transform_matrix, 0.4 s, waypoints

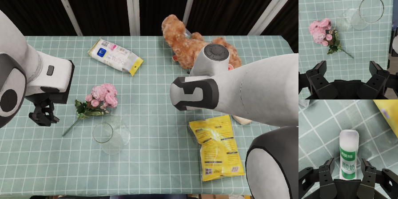R 496 -170 32, 0 0 -100, -90 44 0, 52. L 333 253 301, -1 1 -100, -100 -2 1, 85. Camera 163 0 814, 37 1 -93, 7 -100 2
right matrix: -0.436 -0.900 -0.004 0.496 -0.900 0.436 0.000 -0.170 0.002 0.004 -1.000 0.032; gripper: 0.052
left matrix: 0.017 -1.000 -0.013 0.333 -1.000 -0.017 0.013 0.253 -0.013 0.013 -1.000 0.301; gripper: 0.085

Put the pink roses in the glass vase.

right matrix: -0.436 -0.900 -0.008 0.495 -0.900 0.436 0.000 -0.170 0.003 0.007 -1.000 0.115; gripper: 0.085
